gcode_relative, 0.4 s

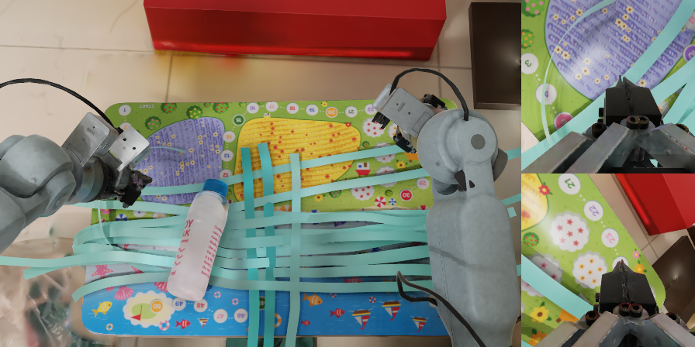R 719 -190 52, 59 4 -81, 68 -57 47, 0. L 597 224 42, 34 -32 -88, -69 -73 0, 0. Camera 155 39 1108, 39 1 -92, 2 -100 0

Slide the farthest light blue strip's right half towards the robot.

T1 G91 G1 X3.6 Y2.8 Z-17.1 A0.6 B0.8 C-0.6 S0.0
T2 G91 G1 X-1.7 Y-0.4 Z-23.3
